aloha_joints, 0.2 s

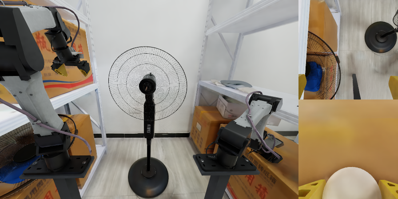R joints -60 160 68 60 27 15, 190 -786 602, -1 -88 -47, -100 1 0, 56. L joints 14 77 99 -84 6 12, 275 361 1066, 47 1 -88, 1 -100 0, 94. Camera -308 -4 1127, 95 -3 -32, -3 -100 2
[0.239, 1.352, 1.720, -1.466, 0.108, 0.212, 1.00, -1.045, 2.793, 1.188, 1.049, 0.473, 0.263, 0.60]

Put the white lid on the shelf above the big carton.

[0.239, 1.352, 1.720, -1.466, 0.108, 0.212, 1.00, -1.020, 2.677, 1.060, 1.033, 0.499, 0.286, 0.54]
